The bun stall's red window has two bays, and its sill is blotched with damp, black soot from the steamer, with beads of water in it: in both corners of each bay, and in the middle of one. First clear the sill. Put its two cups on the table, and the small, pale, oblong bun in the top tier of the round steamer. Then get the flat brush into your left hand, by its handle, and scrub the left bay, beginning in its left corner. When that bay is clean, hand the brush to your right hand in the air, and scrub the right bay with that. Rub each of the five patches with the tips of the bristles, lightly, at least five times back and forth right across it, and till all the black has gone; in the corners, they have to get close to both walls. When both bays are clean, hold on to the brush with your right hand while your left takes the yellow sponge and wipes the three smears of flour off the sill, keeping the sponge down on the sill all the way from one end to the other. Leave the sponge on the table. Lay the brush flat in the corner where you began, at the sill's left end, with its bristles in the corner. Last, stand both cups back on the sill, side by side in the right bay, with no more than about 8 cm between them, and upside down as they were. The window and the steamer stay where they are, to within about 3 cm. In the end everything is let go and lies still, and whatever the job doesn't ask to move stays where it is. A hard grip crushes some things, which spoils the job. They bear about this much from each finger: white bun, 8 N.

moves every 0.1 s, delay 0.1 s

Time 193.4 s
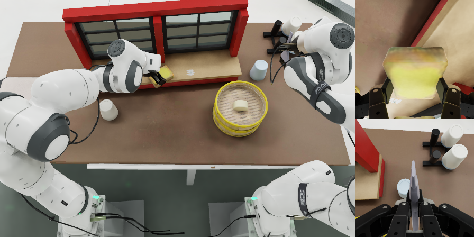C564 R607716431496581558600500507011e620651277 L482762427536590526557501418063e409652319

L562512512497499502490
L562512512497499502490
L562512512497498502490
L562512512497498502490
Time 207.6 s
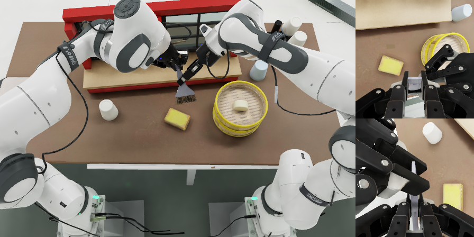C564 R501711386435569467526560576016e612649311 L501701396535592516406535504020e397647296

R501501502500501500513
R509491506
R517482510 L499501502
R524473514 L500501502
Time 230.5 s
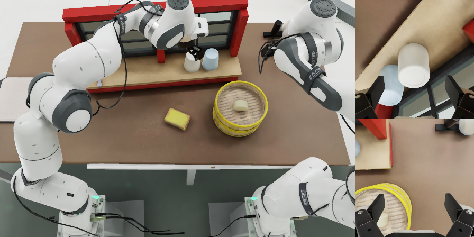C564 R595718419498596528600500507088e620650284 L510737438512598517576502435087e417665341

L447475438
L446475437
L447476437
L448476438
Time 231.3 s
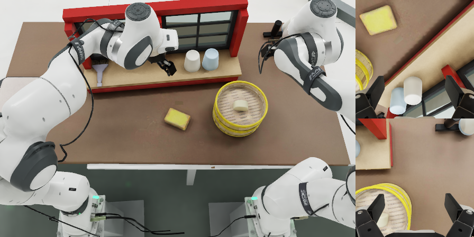C564 R595718419498596528600500507088e620650284 L483721408511598516576502435087e406648301

L499501493499502497500
L503502497498502497500
L504501499498502496500
L504499500499502497500
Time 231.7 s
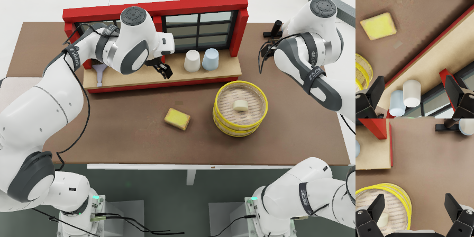C564 R595718419498596528600500507088e620650284 L480721406511598516576502435087e405648296

L504498500
L503498500
L503499500
L502499500
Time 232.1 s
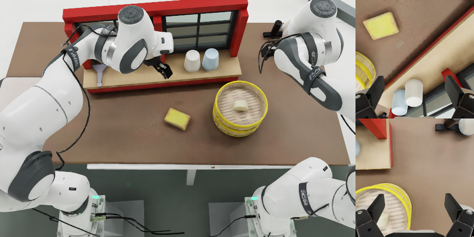C564 R595718419498596528600500507088e620650284 L481721406513598515575500434087e405648296

hold
hold
hold
hold
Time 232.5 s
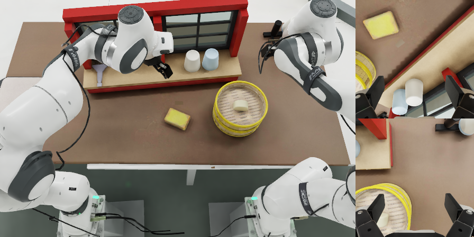C564 R595718419498596528600500507088e620650284 L481721406513598515575500434087e405648296

hold
hold
hold
hold
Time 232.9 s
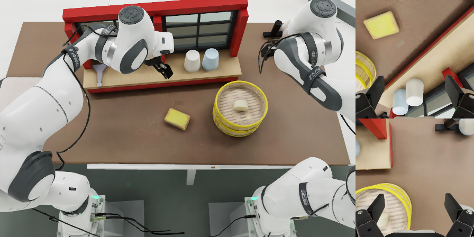C564 R595718419498596528600500507088e620650284 L481721405513598515575500434087e405648296

hold
hold
hold
hold
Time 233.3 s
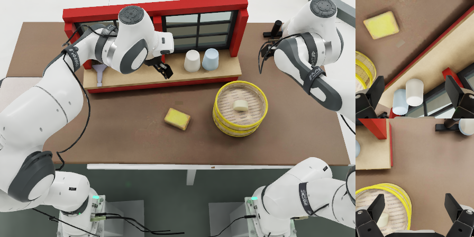C564 R595718419498596528600500507088e620650284 L481721405513598515575500434087e405648296

done
